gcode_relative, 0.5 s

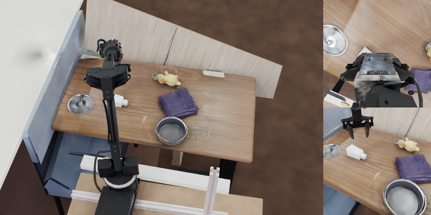R 348 100 73, 1 0 -100, 60 -80 0, 43. Camera -620 -240 1176, 62 12 -77, 19 -98 0

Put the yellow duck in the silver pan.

G91 G1 X64.1 Y-104.8 Z7.6 A0.1 B-0.5 C30.6 S53.1
